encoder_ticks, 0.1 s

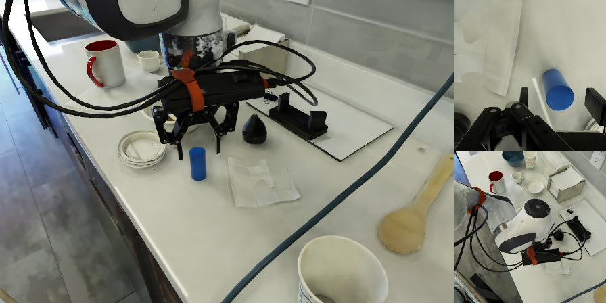R joints 13 1 -34 -149 1 150 -71, 406 -161 60, -2 0 -100, -75 66 1, 65. Camera 64 -426 406, 67 40 -63, 51 -86 -1
2193,2061,1658,356,2058,3753,1242,65

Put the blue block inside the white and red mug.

2196,2060,1656,349,2069,3763,1228,24
